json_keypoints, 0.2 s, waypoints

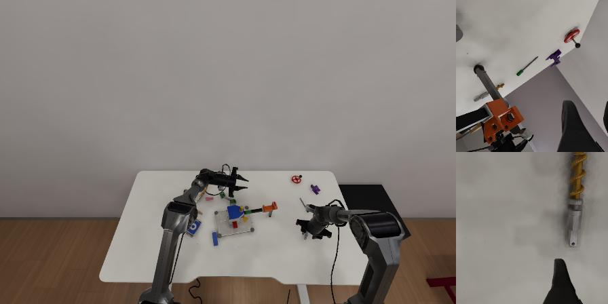R 298 -276 67, 2 1 -100, -42 -91 -2, 39. L 514 8 150, 15 -86 -48, 82 -16 55, 26. Camera -49 76 1019, 67 2 -75, 1 -100 -2
{"right": {"points": [296.3, -276.6, 186.7, 310.7, -248.9, 67.2, 286.2, -302.1, 66.3]}, "left": {"points": [495.1, 111.5, 207.7, 532.6, 4.2, 162.8, 494.7, 11.7, 137.3]}}

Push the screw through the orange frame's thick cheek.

{"right": {"points": [296.6, -277.9, 180.7, 309.0, -250.3, 60.8, 284.4, -304.5, 60.6]}, "left": {"points": [495.3, 111.6, 207.7, 532.5, 4.2, 162.8, 494.6, 11.7, 137.3]}}
